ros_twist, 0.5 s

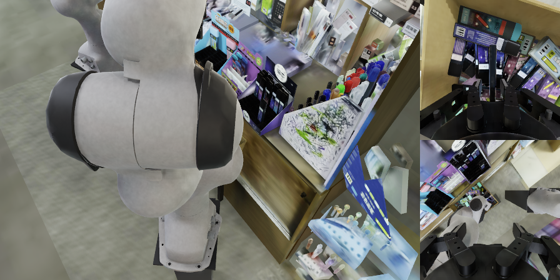R 184 -102 429, -1 -3 -100, -54 -84 3, 85. L 208 -36 -209, -2 -1 -100, -40 92 0, 35. Camera -125 -739 925, 27 52 -81, 88 -47 0

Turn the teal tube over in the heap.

right_twist: {linear: {x: 0.000, y: 0.000, z: 0.000}, angular: {x: 0.00, y: 0.00, z: 0.00}}
right_gripper: {position: 0.085}
left_twist: {linear: {x: 0.000, y: 0.000, z: -0.001}, angular: {x: 0.00, y: 0.00, z: 0.00}}
left_gripper: {position: 0.031}
